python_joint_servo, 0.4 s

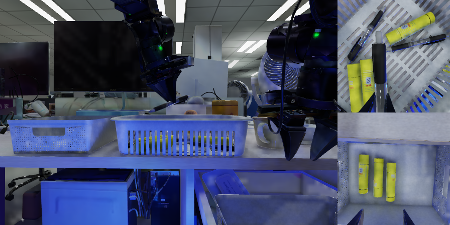R joints 17 82 45 -33 5 17, 282 -227 27, 30 1 -95, 0 -100 0, 37. L joints -32 136 138 -67 9 16, 450 -12 126, 23 -35 -91, -77 -64 5, 9. Camera -31 -9 103, 100 1 -2, 1 -100 0
right.servo_j([0.289, 1.438, 0.777, -0.575, 0.081, 0.296])
right.gripper.move(0.037)
left.servo_j([-0.561, 2.381, 2.415, -1.171, 0.156, 0.271])
left.gripper.move(0.009)

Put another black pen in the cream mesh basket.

right.servo_j([0.294, 1.587, 1.278, -0.964, 0.046, 0.045])
right.gripper.move(0.038)
left.servo_j([-0.375, 2.331, 2.365, -1.190, 0.090, 0.147])
left.gripper.move(0.000)
